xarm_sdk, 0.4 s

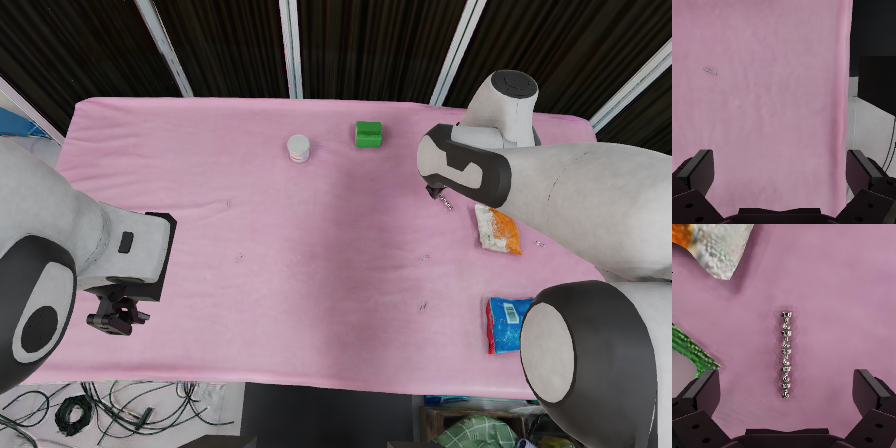R 645 -266 70, 0 0 -100, -58 82 0, 85. L 336 249 311, 1 0 -100, -100 1 -1, 85. Camera 221 -5 846, 38 -1 -93, 4 -100 2
right.set_servo_cartesian([644.5, -266.4, 69.7, -180.0, 0.1, -144.6])
right.set_gripper_position(850)
left.set_servo_cartesian([336.0, 248.9, 311.1, -179.7, 0.1, -90.8])
left.set_gripper_position(850)

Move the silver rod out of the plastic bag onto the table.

right.set_servo_cartesian([644.1, -266.9, 56.1, -180.1, 0.1, -144.6])
right.set_gripper_position(450)
